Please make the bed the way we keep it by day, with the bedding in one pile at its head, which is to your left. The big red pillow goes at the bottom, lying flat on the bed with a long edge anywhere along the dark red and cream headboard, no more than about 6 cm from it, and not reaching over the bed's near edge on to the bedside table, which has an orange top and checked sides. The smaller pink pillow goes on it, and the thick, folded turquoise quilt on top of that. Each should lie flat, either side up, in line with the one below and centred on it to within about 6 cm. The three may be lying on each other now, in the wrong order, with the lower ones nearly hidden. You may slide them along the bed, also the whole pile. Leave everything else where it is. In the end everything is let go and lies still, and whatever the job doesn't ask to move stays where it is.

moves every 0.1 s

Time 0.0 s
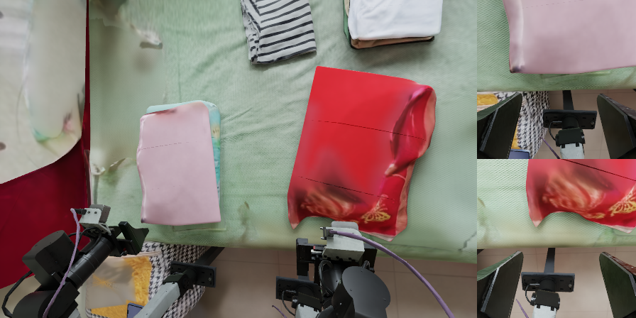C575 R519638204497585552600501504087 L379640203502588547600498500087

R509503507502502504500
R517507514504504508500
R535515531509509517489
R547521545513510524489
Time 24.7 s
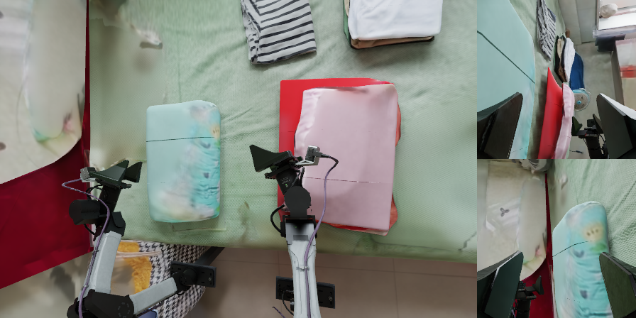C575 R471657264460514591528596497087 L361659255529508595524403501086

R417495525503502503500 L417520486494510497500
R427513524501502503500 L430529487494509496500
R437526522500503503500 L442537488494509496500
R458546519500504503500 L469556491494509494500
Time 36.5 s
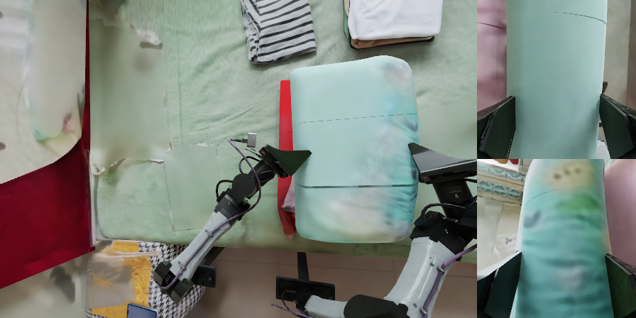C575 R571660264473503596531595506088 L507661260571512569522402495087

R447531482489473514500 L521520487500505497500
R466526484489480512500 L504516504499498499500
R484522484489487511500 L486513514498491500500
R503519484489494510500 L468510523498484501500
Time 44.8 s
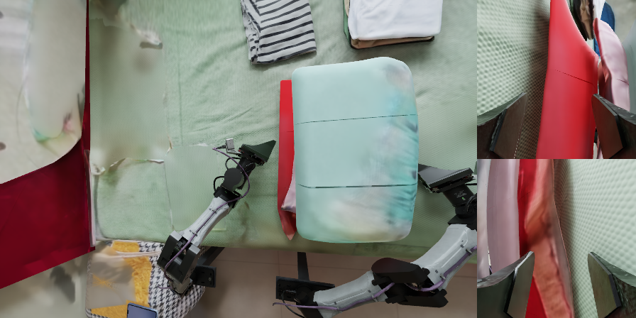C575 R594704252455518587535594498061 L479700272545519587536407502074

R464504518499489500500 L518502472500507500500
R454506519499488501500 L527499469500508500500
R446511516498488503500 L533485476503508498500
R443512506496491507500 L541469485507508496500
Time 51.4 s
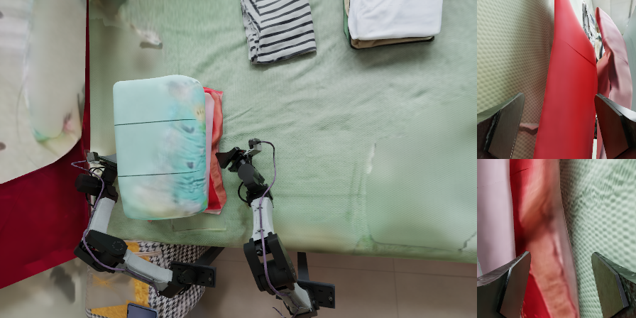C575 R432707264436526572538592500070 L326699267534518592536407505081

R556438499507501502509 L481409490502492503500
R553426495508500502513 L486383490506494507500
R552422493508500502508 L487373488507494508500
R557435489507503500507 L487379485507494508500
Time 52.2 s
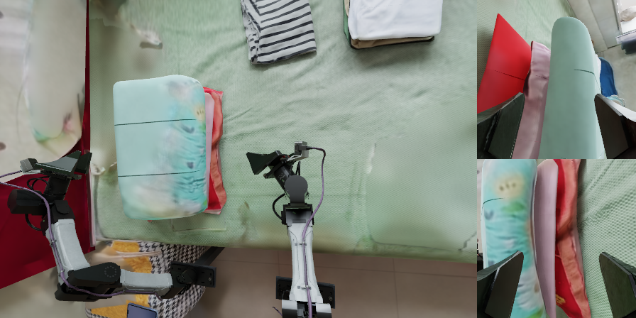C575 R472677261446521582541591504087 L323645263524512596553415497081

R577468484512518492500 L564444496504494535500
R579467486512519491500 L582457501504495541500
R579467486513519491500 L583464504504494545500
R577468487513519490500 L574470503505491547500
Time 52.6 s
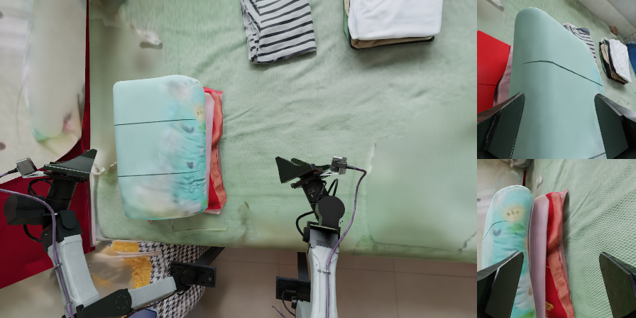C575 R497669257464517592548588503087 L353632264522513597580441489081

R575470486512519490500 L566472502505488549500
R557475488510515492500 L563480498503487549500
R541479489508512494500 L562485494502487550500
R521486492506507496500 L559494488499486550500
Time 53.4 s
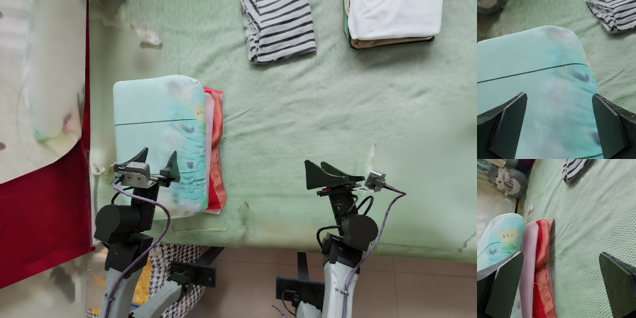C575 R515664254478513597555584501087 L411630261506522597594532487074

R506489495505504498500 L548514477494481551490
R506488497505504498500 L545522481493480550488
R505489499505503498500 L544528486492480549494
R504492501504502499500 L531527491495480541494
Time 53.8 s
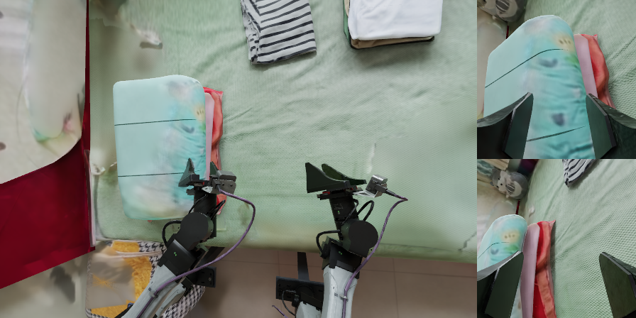C575 R516662252480510597556583503087 L435642254489528595567573486061

R503496501 L519523494498480533500
R502499501 L499533500499479522500
L488544506500479514500
L483554508501479509500
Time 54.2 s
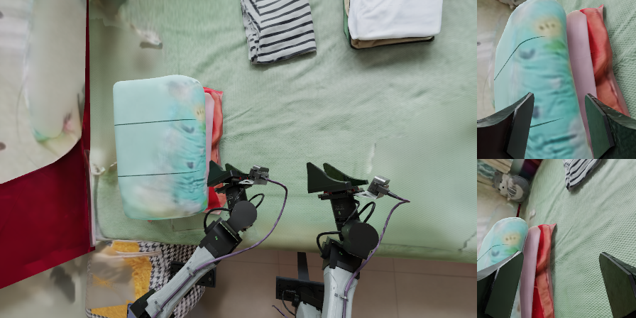C575 R516661253481508598557582504087 L441657254471529591548587488059

R499502500 L484562509500480506500
R499502500 L483571508499480505500
R499502500 L483575508499480505500
L482570509500480504500
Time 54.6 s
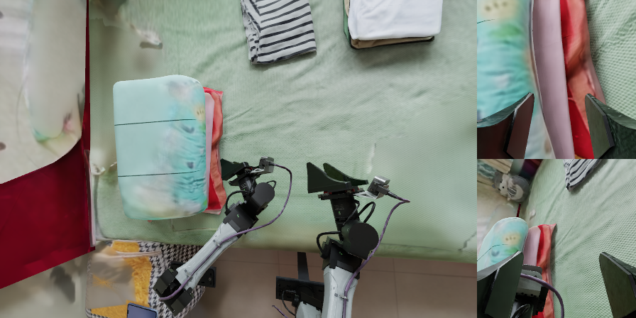C575 R516661253481508598557582504087 L440683256457532585540590487059

R499502500 L483561511502481503500
L485540510504483502500
L485525506504486502500
L485507502504489502500
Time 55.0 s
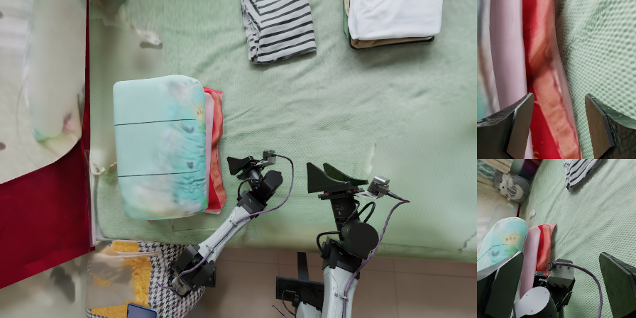C575 R516661253481508598557582504087 L440700258449532580541591489059

L486497501504491502500
L486493501503492503500
L487493501503492503500
L486494501502492503500
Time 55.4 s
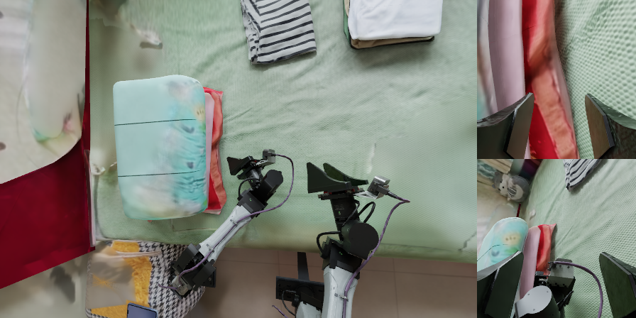C575 R516661253481508598557582504087 L440700258448531579542590491059

L487495501502492504500
L487497500501494504500
L491500498500496503500
L496501497
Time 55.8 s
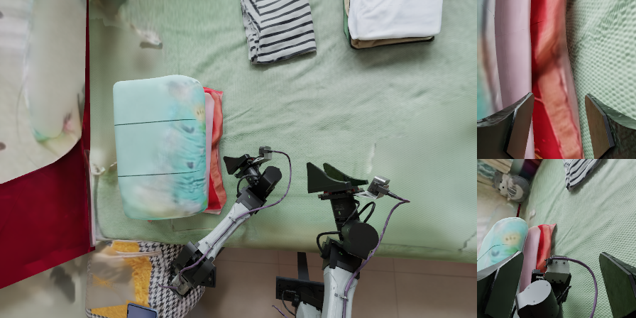C575 R516661253481508598557582504087 L436698259443529577540592495059

L500501498
hold
L502500500
L502500501
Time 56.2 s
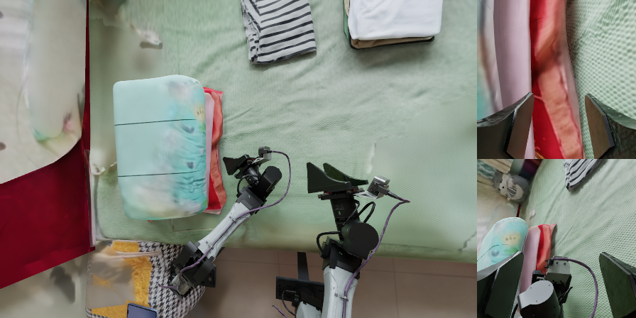C575 R516661253481508598556582504087 L436699258442529576539592495059

L502499501
L502499501
L502499501
L502499501
L502499501
L502500501
L502499501
L502499501
L502499501
L502500501
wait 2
L487504501
L473508501
L463511499
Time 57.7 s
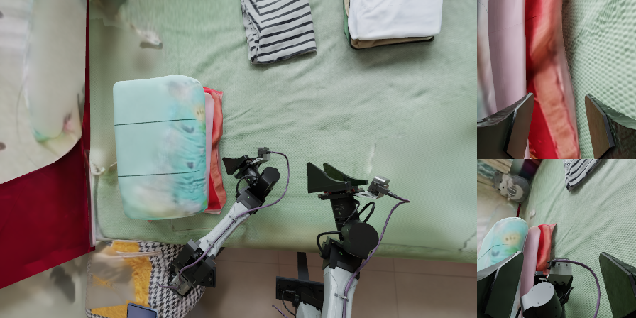C575 R516661253481508598556582504087 L433703258442529576538592495059

L457504501
L459488504503499498500
L462480504504499498500
L468472502505497499500
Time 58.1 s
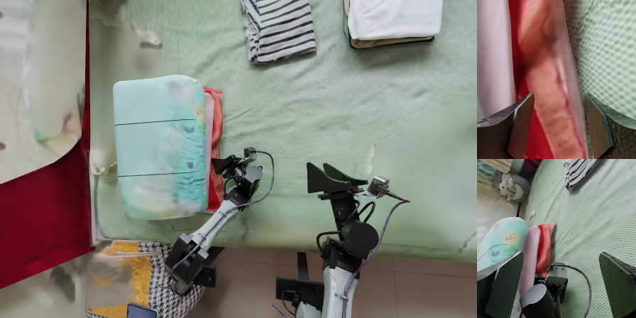C575 R516661253481508598556583504087 L420706258439528574536593494059

L473466501506495500500
L474456500508492501500
L469443498510488502500
L465429497513485502500
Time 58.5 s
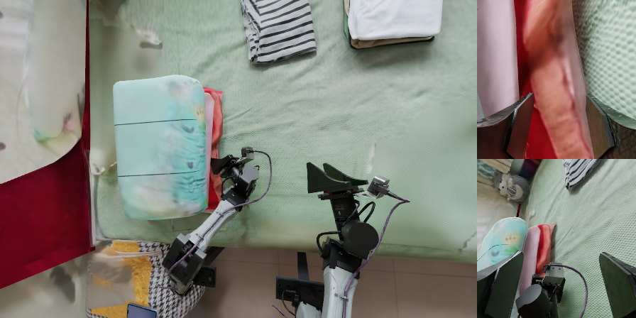C575 R516661253481508598556583504087 L418705258439528574536593494059

L462416497516483502500
L457416495516481503500
L452418494515480505500
L444424492514478506500
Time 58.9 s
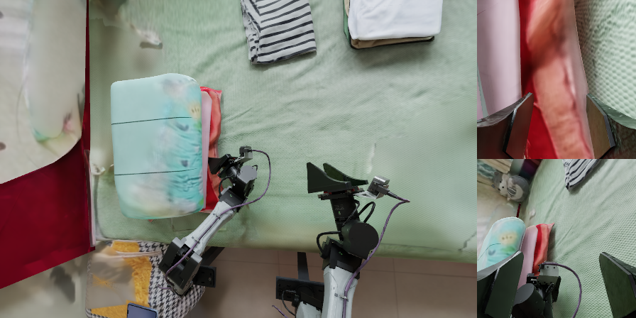C575 R516661253481508598556583504087 L418701258439528574538592496060

L437429491513477506500
L427432490512475507500
L417435489512473508500
L407437488511471509500
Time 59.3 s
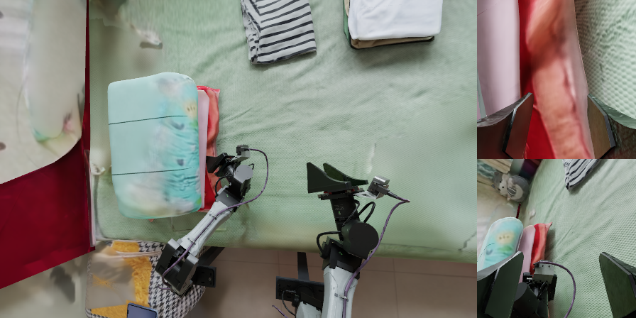C575 R516661253481508598556583504087 L416699260441529575541591497061

L400438486511470510500
L395439484510469510500
L392440482510469510495
L393440482510469510505
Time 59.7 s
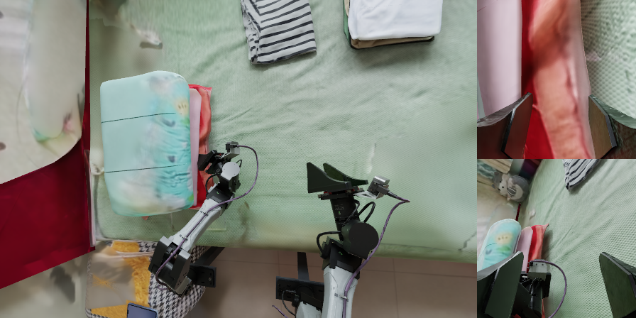C575 R516661253481509598556583504087 L405699262439529573541591498062

L396439482511470509500
L399439483512471508500
L400438482513471508500
L402436483515472507500
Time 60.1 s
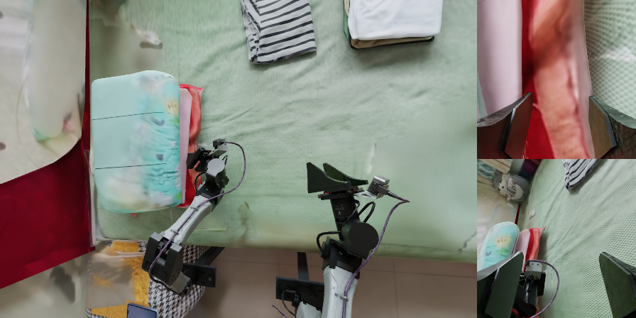C575 R516661253481509598556583504087 L393700263435530570539592497062

L405435483516473506500
L407432484518473506500
L408431484519474505500
L409430484520474505500
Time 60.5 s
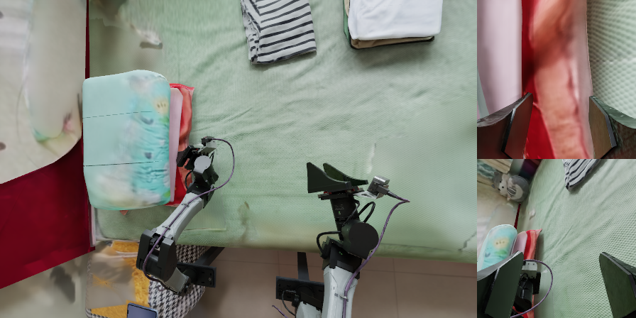C575 R516661253481509598556583504087 L382700265432529567539592499061

L409430483519475505500
L407431482519475506500
L404432481519474506500
L402431480519474506500
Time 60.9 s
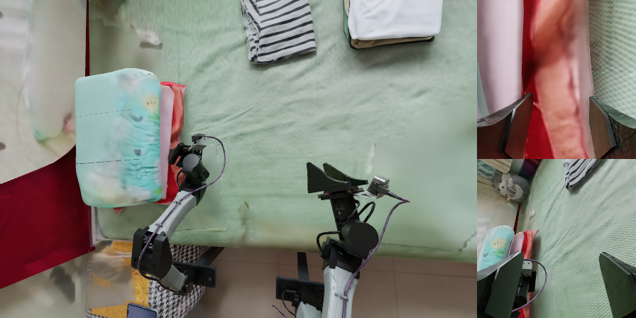C575 R516661253481509598556583504087 L373699267432529567539592500061

L401430479520473507500
L401428478521473507500
L401426478522473507500
L402424479523473507500
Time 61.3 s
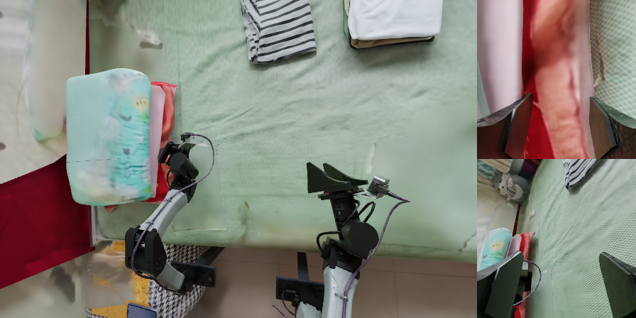C575 R516661253481509598556583504087 L361698268430530565539592499061

L403422480524473508500
L405419482525474508500
L407418483526474509500
L410417483527474509500
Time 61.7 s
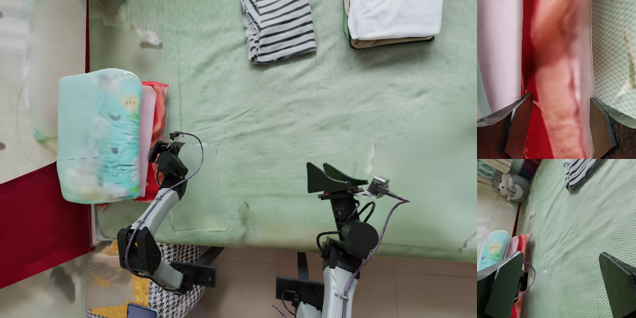C575 R516661253481509598556583504087 L351697269429531564539592499062

L411417482527474510500
L416417480527474510500
L419417479527474510500
L424417478527474510500
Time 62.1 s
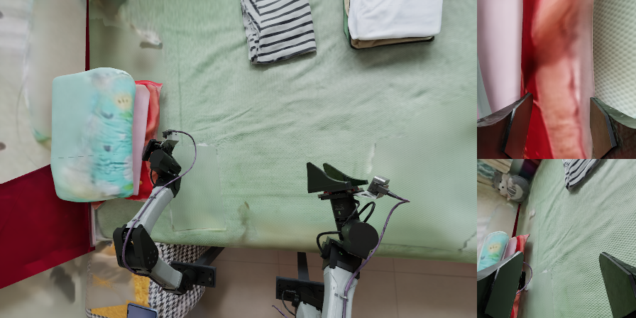C575 R516661253481509598556583504087 L344697270429531563540592500062

L429417477527474510500
L432418477527474510500
L435418477527475511500
L435418477527475511500
L435418476527475511500
L435418477527475511500
L435418476527475511500
L435418477527475511500
L435418477527475511500
L437415482529477510500
L438411488530479510500
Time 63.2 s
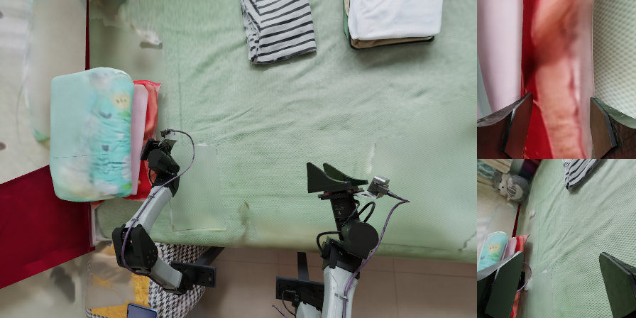C575 R516661253481509598556583504087 L343697270428531562540592500062

L438407496532481510500
L438403503533483510500
L439399509535485510500
L442394514536487510500
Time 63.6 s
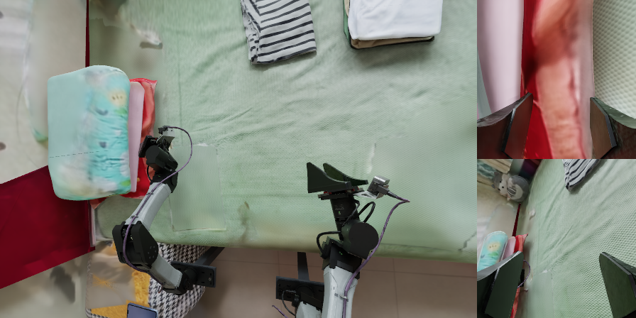C575 R516661253481509598556583504087 L340696274428530562540592502061

L442394513535488510500
L442394511534488511500
L443395510534488511500
L443395510533488511500
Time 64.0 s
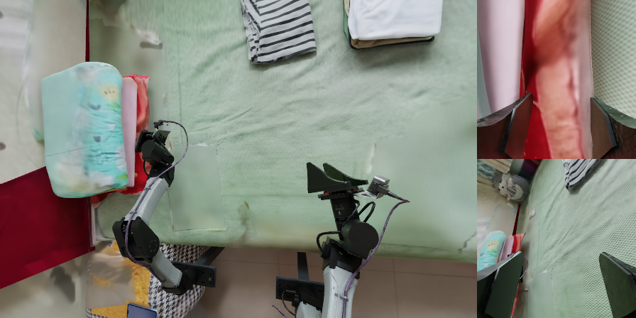C575 R516661253481509598556583504087 L337695279427529562539592504062

L443395508533488511500
L441393509534489511500
L441389508537490511500
L440386508539491511500
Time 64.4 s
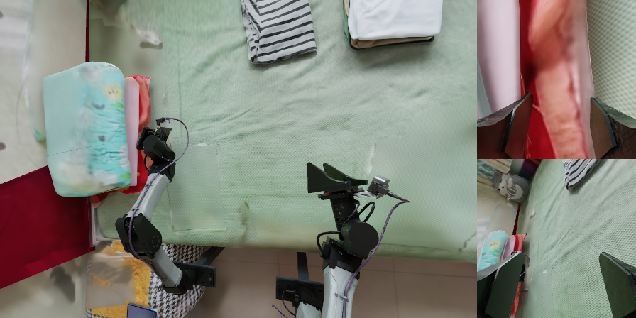C575 R516661253481509598556583504087 L337698280425532558538592498062

L440384506541491511500
L441382506541491511500
L441381505542491511500
L441381505542491511500
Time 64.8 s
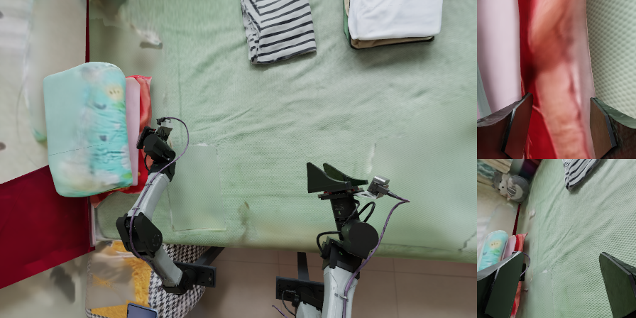C575 R516661253481509598556583504087 L336698281425533558539592497061

L441380504542491511500
L441380504542491511500
L441380504542491511500
L441380504542491511500
L452402507536494509514
L463425508530497506500
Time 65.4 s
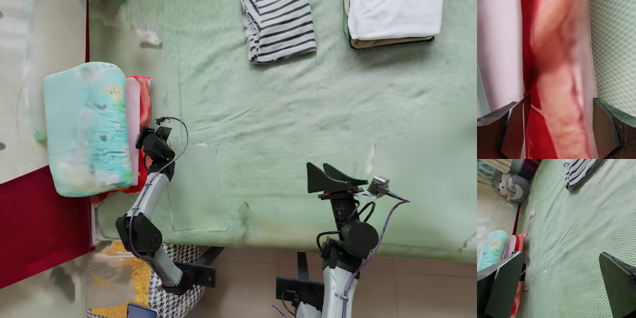C575 R516661253481509598556583504087 L336698281426533559539592498069

L479454506521500503500
L495482503512502501493
L508492501508503500500
L519499499505503499500
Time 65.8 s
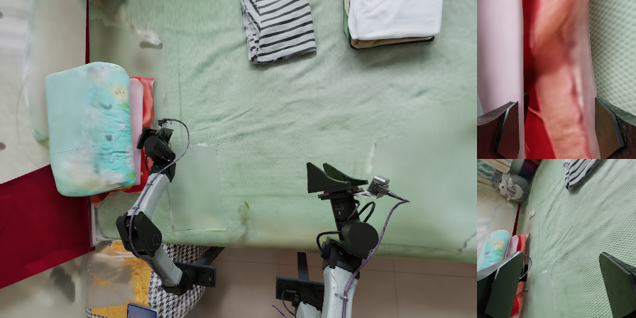C575 R516661253481509598556583504087 L337702281429534561541591496071

L532490501505501500500
L542484503506500500500
L553478504506501500500
L556474502506501498500
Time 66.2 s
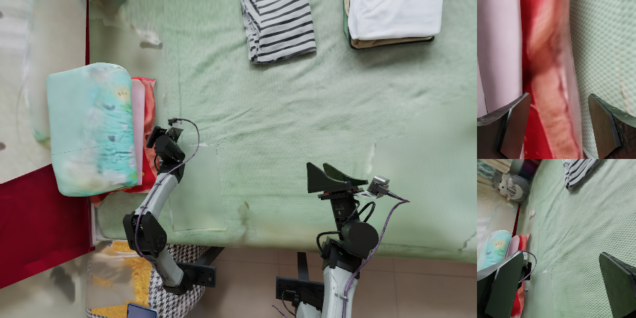C575 R516661253481509598556583504087 L349702283431533564540592496067

L549457491508505494508
L541439482509508491508
L538422475511512488512
L542414479513517486507
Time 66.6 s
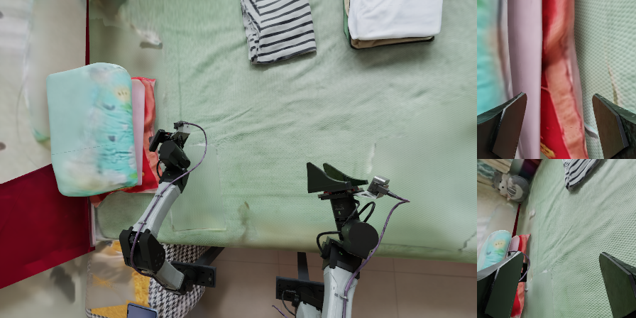C575 R516661253481509598556583504087 L362688278437533571545589498078

L544424479512519485509
L550438480509522485505
L543461484504519487505
L534476486501516489500
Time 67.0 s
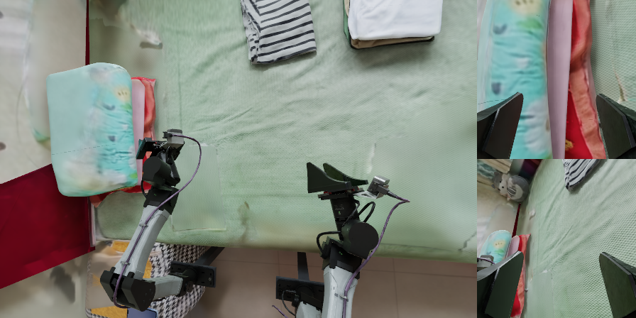C575 R516661253481509598556583504087 L372666274453530583554584501085

L522491490499511492500
L515500491498508494500
L511501492499506496500
L510498493500505496500
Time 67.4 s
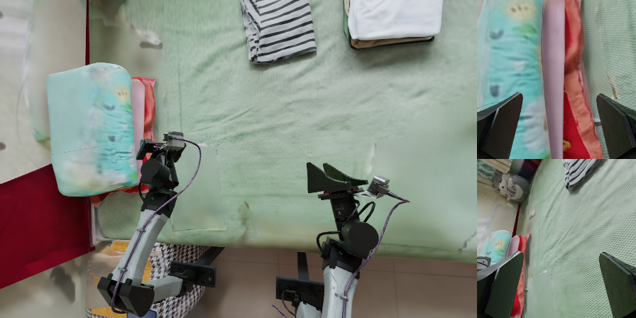C575 R516661253481509598556583504087 L374667273457533584557582496086

L509495493501504496500
L509493494501504496500
L508493495502503497500
L506494497502503498500
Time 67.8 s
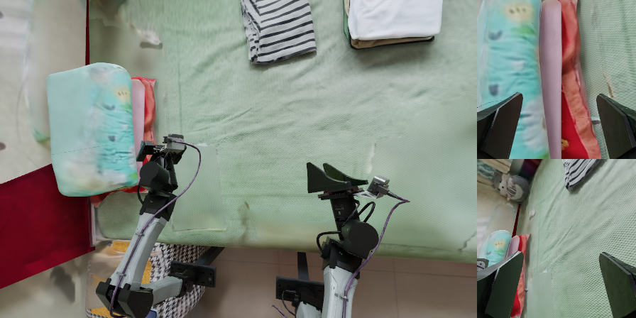C575 R516661253481509598556583504087 L376665272461534586559581495086

L503498499
hold
hold
hold
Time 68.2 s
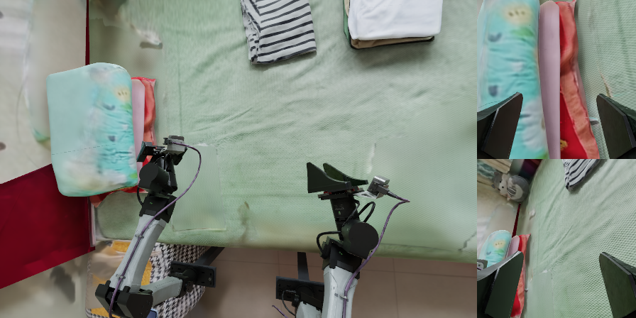C575 R516661253481509598556583504087 L377665271462534586560580494086

hold
hold
hold
hold
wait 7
